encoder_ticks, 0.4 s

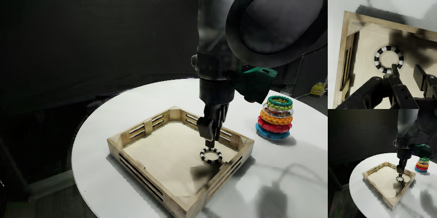R joints 29 20 -3 -113 0 131 3, 539 271 82, -3 -2 -100, -41 91 0, 29. Camera 281 549 376, 77 -42 -49, -50 -86 -4
2380,2281,2018,765,2045,3536,2083,29

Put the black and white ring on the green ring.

2385,2285,2018,763,2047,3559,2106,29
